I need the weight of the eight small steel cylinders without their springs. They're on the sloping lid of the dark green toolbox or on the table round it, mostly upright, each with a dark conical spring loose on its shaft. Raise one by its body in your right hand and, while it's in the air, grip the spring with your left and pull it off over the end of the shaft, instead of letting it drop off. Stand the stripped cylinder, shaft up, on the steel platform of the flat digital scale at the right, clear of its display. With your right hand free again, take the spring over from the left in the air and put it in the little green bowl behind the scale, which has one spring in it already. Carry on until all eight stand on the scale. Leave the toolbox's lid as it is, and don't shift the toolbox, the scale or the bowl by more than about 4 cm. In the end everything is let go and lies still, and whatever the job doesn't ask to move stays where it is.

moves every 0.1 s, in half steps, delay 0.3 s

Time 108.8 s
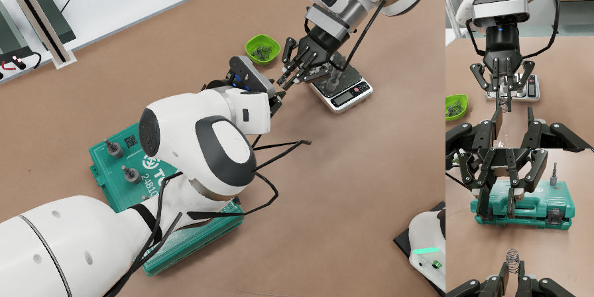C564 R533659372439561448435500576017e628545332 L526645356573547550556500417036e433578227

R502522566518484482490 L449498452500498500500
R507522566520484481490 L449496452
R505522567520484481490 L449494452
R505522567520484481490 L448496455
R504522565518484482490 L446496456
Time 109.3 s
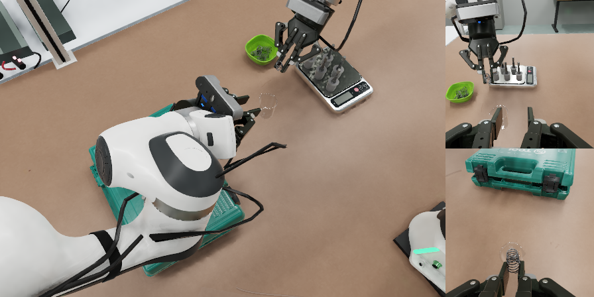C564 R535665390458578453425499566017e623551341 L512644344572548550557500418036e413570227

R507524566520484483490 L450494454
R506524569521484485490 L450492454
R505522567521484485490 L450494454
R503522568522486486490 L448494455
R503522568524486486490 L448494455502498499500
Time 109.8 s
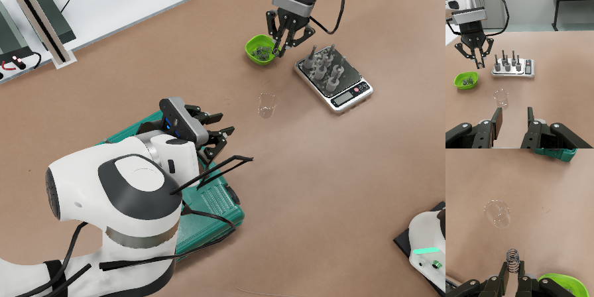C564 R536671406476590463416500555017e617558347 L499643334572548550557500418036e395569224

R507526566525484487490 L448494455e429516475
R505532563523484488490 L450494454
R504544547520488490490 L450492454
R502550535516490492490 L448490455
R502540517507496496514 L449492457
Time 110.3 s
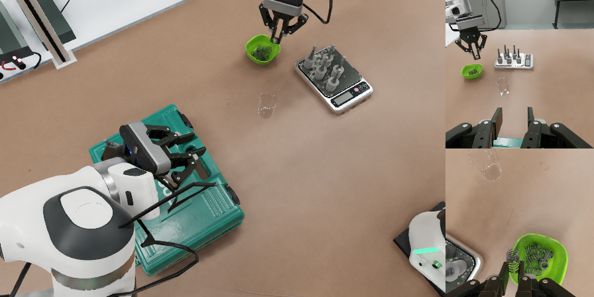C564 R537677423491598482409500542017e610564350 L486643322572547551558500418036e377572219

R502528508502500499509 L449494457
R503510505500500500509 L449492457
L448492455
R501480502 L448490455502498499500
R503464501 L451490457
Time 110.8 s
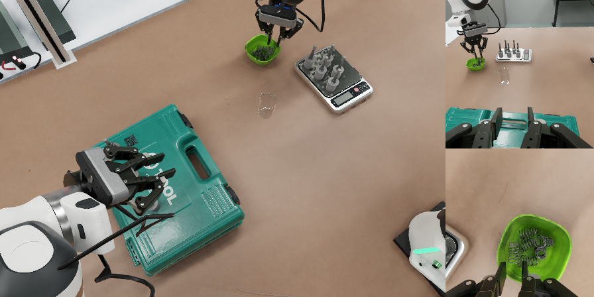C564 R537687429496599489407500537025e607569353 L472642311572547551558500419036e362571209

R504468498 L471494474
R497470490493504504525 L485496488
R496470488489508505525 L495494494
R497462490488508504522 L488496490
R497466490490506503513 L486496489
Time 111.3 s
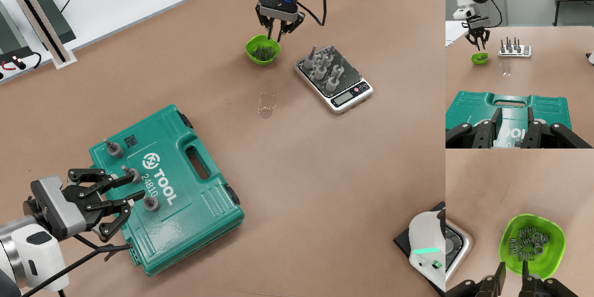C564 R537682428495599489407500538030e607567352 L460641301572547552559500419036e352570197

R495478491493504504500 L489496492e496488484
R497482495495504503500 L495494496e499488489
R499482494494502501500 L495498496
R497484495496502500500 L495498498
R499492498 L493496495
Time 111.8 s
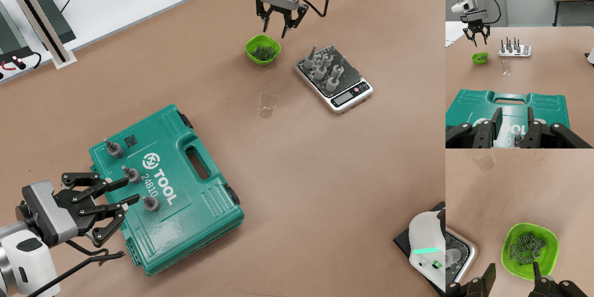C564 R536674427491598482410500543052e609566351 L458640299571547552559500419036e350569194

L489496492
L489496492
L494496496
L500496500
L503496501
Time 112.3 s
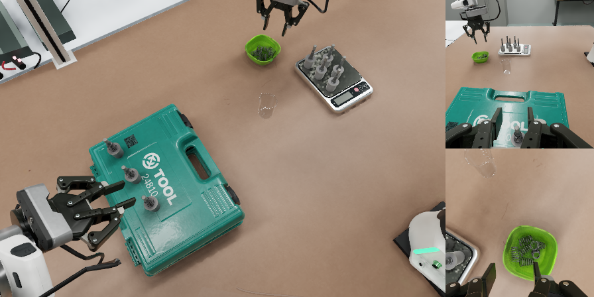C564 R535672426491598480410501544052e609566351 L456640297571547552559500419036e349568192

L501496502
hold
hold
hold
hold
